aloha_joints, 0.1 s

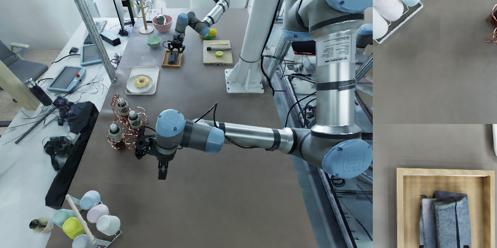R joints 38 -66 96 -75 101 -23, 529 -264 57, 25 -2 -97, 96 -7 25, 50. L joints -95 -83 -104 -97 -136 -8, 480 808 287, 21 0 -98, 3 -100 1, 87. Camera 351 1114 1009, 5 -58 -82, -100 -4 -3
[-1.654, -1.442, -1.810, -1.690, -2.375, -0.145, 1.00, 0.664, -1.160, 1.670, -1.308, 1.770, -0.398, 0.57]

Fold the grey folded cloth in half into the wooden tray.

[-1.654, -1.442, -1.810, -1.690, -2.375, -0.145, 1.00, 0.757, -1.212, 1.873, -1.474, 1.833, -0.464, 0.57]
